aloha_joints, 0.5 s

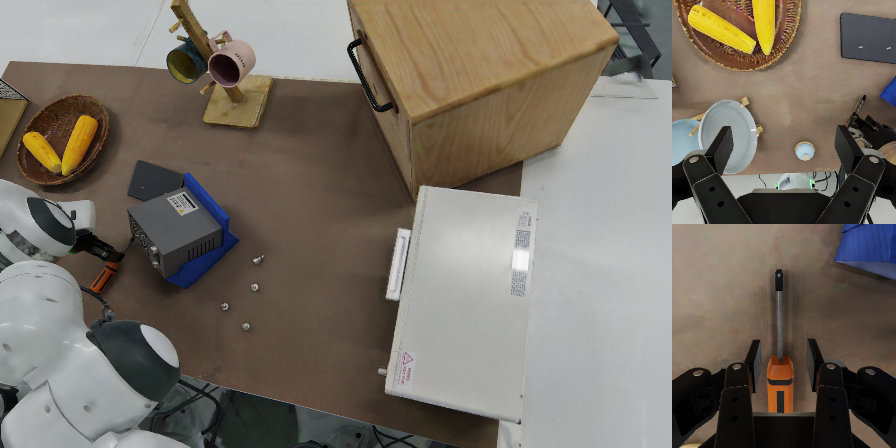R joints 41 33 14 -90 -8 121 78, 408 183 42, 0 -1 -100, -34 -94 1, 38. L joints -2 1 0 -88 0 90 4, 560 380 351, 2 2 -100, -8 -100 -3, 88. Camera 254 -572 924, 31 24 -92, 20 -96 -18
[-0.028, 0.011, -0.007, -1.543, -0.006, 1.573, 0.072, 1.00, 0.714, 0.576, 0.246, -1.565, -0.146, 2.113, 1.359, 0.43]

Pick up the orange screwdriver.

[-0.028, 0.011, -0.007, -1.543, -0.006, 1.573, 0.072, 1.00, 0.716, 0.622, 0.241, -1.562, -0.155, 2.157, 1.361, 0.43]
